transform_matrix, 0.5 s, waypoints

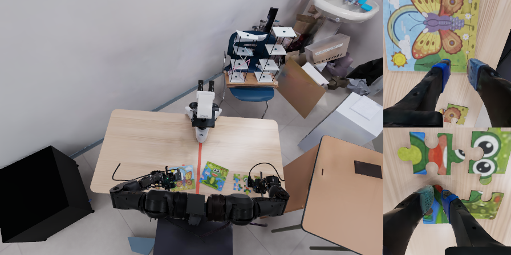R 180 -348 19, 2 20 -98, 100 -4 1, 12. L 167 134 74, 9 -41 -91, -97 -23 1, 19. Camera -101 25 1319, 46 3 -89, 7 -100 1
right matrix: 0.034 0.999 0.016 0.180 0.980 -0.036 0.197 -0.348 0.197 0.009 -0.980 0.019; gripper: 0.012
left matrix: 0.209 -0.974 0.088 0.167 -0.885 -0.226 -0.406 0.134 0.416 0.007 -0.909 0.074; gripper: 0.019

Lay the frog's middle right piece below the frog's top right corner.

right matrix: 0.038 0.999 0.009 0.177 0.979 -0.039 0.199 -0.341 0.199 0.001 -0.980 0.018; gripper: 0.006
left matrix: 0.207 -0.974 0.089 0.167 -0.886 -0.225 -0.406 0.134 0.415 0.005 -0.910 0.074; gripper: 0.020
